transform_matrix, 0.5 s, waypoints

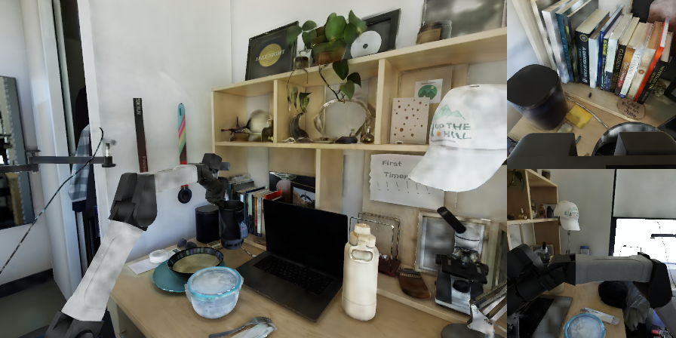R 545 267 233, 70 48 -53, 56 -83 -1, 8. Camera 9 -559 517, 65 75 -13, 76 -65 -1
matrix: 0.445 0.558 0.700 0.545 0.289 -0.830 0.477 0.267 0.848 -0.011 -0.531 0.233; gripper: 0.008

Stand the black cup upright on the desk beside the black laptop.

matrix: 0.400 0.581 0.709 0.567 0.317 -0.813 0.488 0.284 0.860 0.029 -0.510 0.202; gripper: 0.000
